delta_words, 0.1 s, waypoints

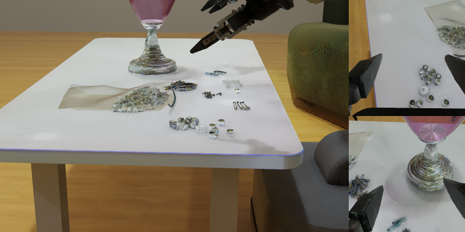R 101 171 1658, -79 58 -21, -25 1 97, 79. L 49 174 1023, -77 58 28, 33 -3 95, 80. Camera 365, 0 30 96, 100 0 0

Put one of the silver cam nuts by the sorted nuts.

R right 13 down 12 near 60 tipaway 1 ccw 10 tipleft 2 close 60 L right 2 down 20 away 12 tipnear 2 cw 4 tipright 5 close 60
